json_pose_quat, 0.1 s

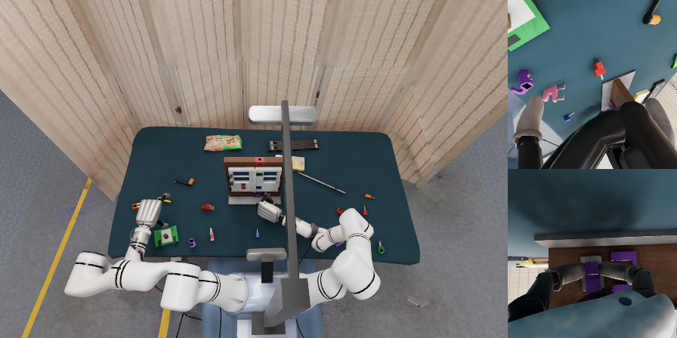R 421 -30 43, 87 -3 -49, 5 100 3, 13, tips 14 96 114, 5 114 148, -8 78 94, -25 82 77, -43 76 77. L 327 393 165, 31 -58 -76, 91 -5 41, 100, tips 29 68 141, 40 161 142, 34 75 79, 51 74 70, 61 80 51. Camera -129 49 1255, 51 -2 -86, -2 -100 0
{"right": {"position": [0.421, -0.030, 0.043], "rotation": [0.505, 0.030, 0.863, 0.000], "gripper": 0.013, "thumb": [0.014, 0.096, 0.114], "index": [0.005, 0.114, 0.148], "middle": [-0.008, 0.078, 0.094], "ring": [-0.025, 0.082, 0.077], "little": [-0.043, 0.076, 0.077]}, "left": {"position": [0.327, 0.393, 0.165], "rotation": [0.341, 0.722, 0.598, -0.069], "gripper": 0.100, "thumb": [0.029, 0.068, 0.141], "index": [0.040, 0.161, 0.142], "middle": [0.034, 0.075, 0.079], "ring": [0.051, 0.074, 0.070], "little": [0.061, 0.080, 0.051]}}

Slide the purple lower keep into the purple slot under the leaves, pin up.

{"right": {"position": [0.427, -0.026, 0.045], "rotation": [0.507, 0.038, 0.861, 0.005], "gripper": 0.000}}
